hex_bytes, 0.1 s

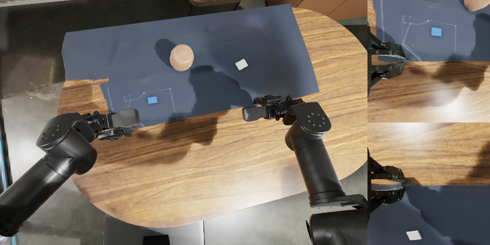R 426 831 212, 5 96 28, -21 -26 94, 11. L -98 830 103, 36 93 8, 22 0 -98, 9. Camera 849, 13 98 16, 99 -14 0

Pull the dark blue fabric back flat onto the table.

8007F680780B7FA7FCFFF800800800800800800FFF
